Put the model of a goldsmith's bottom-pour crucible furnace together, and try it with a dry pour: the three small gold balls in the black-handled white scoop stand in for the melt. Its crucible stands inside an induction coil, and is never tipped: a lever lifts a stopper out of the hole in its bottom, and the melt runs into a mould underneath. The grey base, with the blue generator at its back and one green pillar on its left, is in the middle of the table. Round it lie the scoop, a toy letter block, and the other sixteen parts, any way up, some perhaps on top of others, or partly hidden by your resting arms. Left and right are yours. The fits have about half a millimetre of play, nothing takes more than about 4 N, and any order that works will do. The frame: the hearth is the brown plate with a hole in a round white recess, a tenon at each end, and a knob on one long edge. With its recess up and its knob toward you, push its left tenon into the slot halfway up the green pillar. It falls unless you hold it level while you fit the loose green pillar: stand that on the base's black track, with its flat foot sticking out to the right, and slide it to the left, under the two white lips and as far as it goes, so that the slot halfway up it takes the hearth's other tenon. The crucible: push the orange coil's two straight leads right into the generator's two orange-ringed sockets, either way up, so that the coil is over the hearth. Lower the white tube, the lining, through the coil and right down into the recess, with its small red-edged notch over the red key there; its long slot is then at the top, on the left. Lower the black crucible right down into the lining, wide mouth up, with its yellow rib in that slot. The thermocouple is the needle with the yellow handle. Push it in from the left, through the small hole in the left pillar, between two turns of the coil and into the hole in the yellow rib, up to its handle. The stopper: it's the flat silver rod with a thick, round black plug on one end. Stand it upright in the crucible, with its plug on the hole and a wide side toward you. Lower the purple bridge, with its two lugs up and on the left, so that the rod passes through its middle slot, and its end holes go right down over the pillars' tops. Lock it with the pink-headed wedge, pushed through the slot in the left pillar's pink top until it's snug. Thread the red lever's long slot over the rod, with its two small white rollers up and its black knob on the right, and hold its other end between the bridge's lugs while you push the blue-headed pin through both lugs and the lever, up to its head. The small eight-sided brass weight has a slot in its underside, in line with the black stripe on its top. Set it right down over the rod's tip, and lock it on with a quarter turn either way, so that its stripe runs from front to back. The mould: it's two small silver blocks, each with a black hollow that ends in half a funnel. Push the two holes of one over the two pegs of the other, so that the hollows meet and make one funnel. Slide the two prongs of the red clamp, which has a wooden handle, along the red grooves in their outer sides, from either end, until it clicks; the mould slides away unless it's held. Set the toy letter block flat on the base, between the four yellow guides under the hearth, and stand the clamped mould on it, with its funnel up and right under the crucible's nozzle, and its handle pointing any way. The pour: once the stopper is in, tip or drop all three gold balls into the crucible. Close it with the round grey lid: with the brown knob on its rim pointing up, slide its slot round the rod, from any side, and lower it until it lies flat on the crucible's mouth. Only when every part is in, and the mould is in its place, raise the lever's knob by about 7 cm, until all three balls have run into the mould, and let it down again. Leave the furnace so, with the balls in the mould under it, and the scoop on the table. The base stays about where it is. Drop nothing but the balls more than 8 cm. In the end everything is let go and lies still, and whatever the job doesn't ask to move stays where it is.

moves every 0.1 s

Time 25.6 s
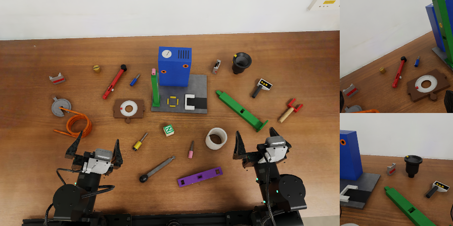C568 R561652297489510599599498511099 L449652292509509599590543487100

R495501501497499501461
R491501502494497502461
R479502505489494503481
R472495507486493505500
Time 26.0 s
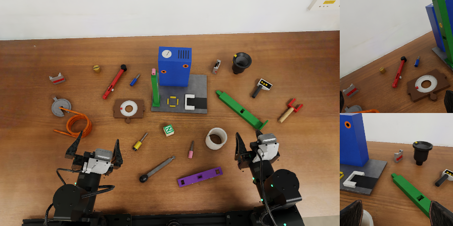C568 R556658297483524596598499518061 L449652292509509599590543487100

R464487510486493506500
R464484513487495506500
R473484512492498505500
R473487512493499504500
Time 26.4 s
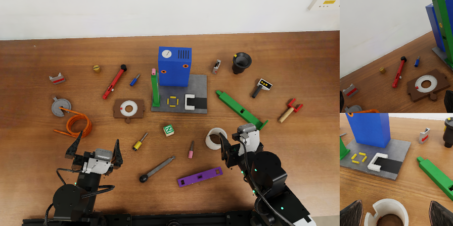C568 R544661299474543586596505527061 L449652292509509599590543487100

R469488513494499503500
R464490514493498502500
R463494513493499501500
R462495512494499501500
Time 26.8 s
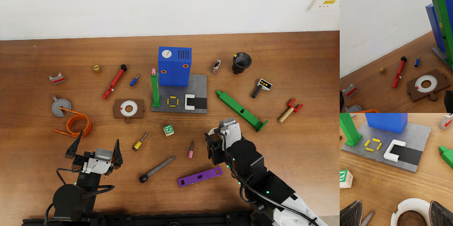C568 R533666300470557577594505533061 L449652292509509599590543487100

R460496512495499501500
R472491511
R471492510500501502500
R467497508499500500500
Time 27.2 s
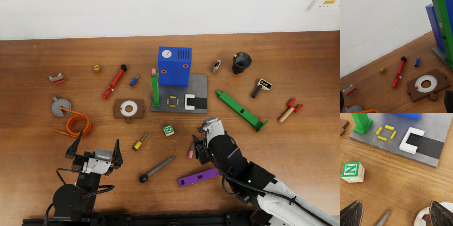C568 R524672300470564570593504536061 L449652292509509599590543487100

R460503507497499499500
R470497508
R470497507500501501500
R467500506501500500500
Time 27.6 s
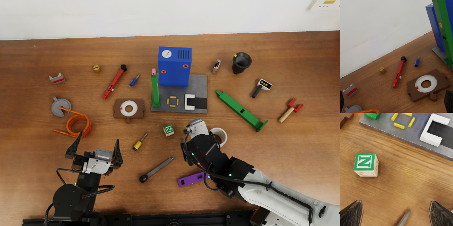C568 R515677298471571565592502539061 L449652292509509599590543487100

R464504504500499499500
R471501504
R476499509502502502500
R478497512503502503500
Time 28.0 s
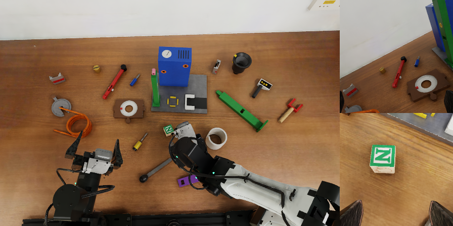C568 R508683297472574561591499542061 L449652292509509599590543487100

R480498513503502502500
R481497511503501502500
R482495511503501502500
R483493511503501503500
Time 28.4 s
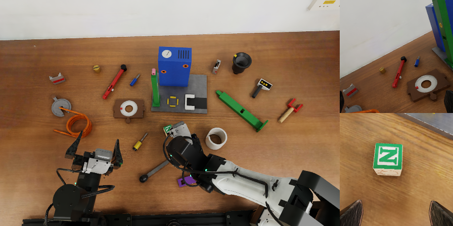C568 R506687298473575560591498542061 L449652292509509599590543487100

R485492512504502503500
R486492513504502504500
R487493514503502504500
R487492514503502503500
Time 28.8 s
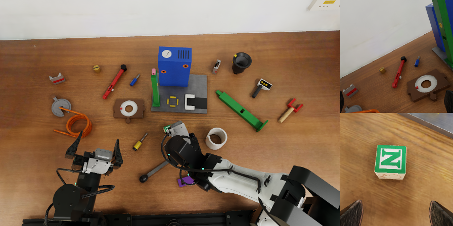C568 R504688299473575560591498542061 L449652292509509599590543487100

R488490513503502504500
R489489512504501504500
R490488511504501504500
R491490509503501503500
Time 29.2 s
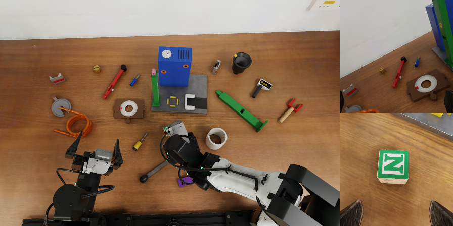C568 R503688300473575561591499542061 L449652292509509599590543487100

R492491509503501503500
R492491509503501503500
R493491508502501502500
R495493506
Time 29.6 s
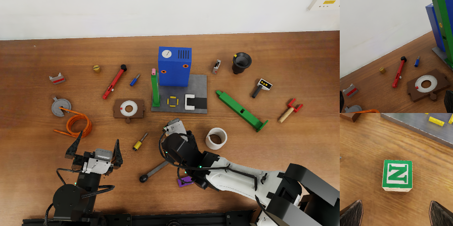C568 R501686302471573562591500542061 L449652292509509599590543487100

R498497503
R502501501
R503502500
R502501500
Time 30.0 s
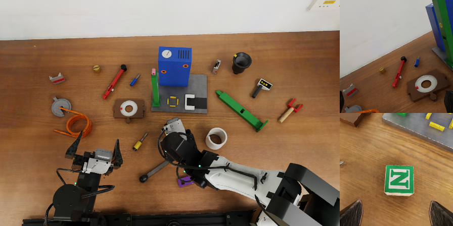C568 R501686302471573562591500542061 L449652292509509599590543487100

R502501500
hold
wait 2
R499503504
R498505507500502501500
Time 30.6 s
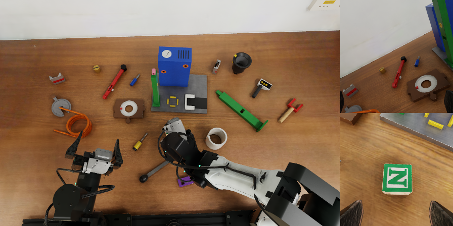C568 R501687302472573562591499542061 L449652292509509599590543487100

R496508512
R493506514502502502500
R493505513
R495504510
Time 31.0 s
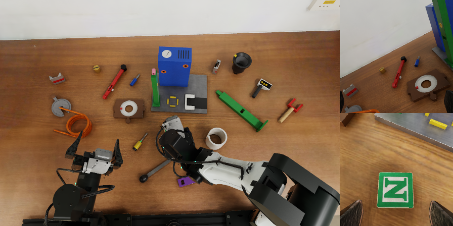C568 R500690306473573563592500540061 L449652292509509599590543487100

R496503509
R495503509
R495503508
R495504508
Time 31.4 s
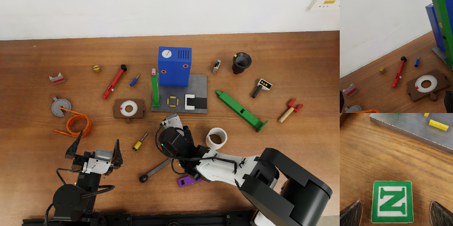C568 R500692308474573564592500538061 L449652292509509599590543487100

R495502506
R495501505
R495499503
R495498502
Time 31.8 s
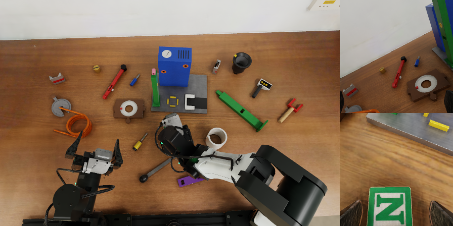C568 R499693309474573564593500537061 L449652292509509599590543487100

R496498501
R496498501
R495498501
R496499501
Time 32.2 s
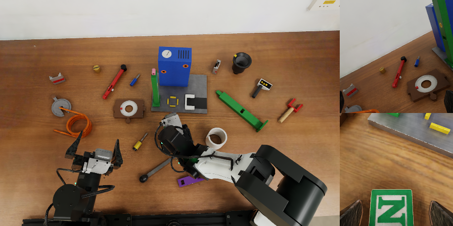C568 R499693309474572564592500538061 L449652292509509599590543487100

R497500500500499501460
R498500500500499501460
R499500500499500500461
R500501499499500500471
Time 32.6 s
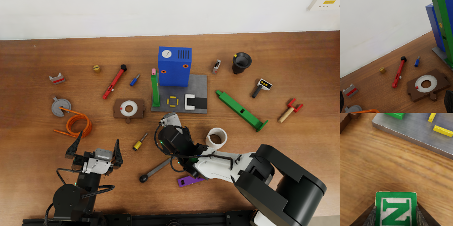C568 R498692310472572564592500539030 L449652292509509599590543487100

R501500500500500500471
R501501499500500500471
R502501499
R501501499
R501501499
R501501499
hold
R501501499
R502501499
R502502499
R502502499
R502502499
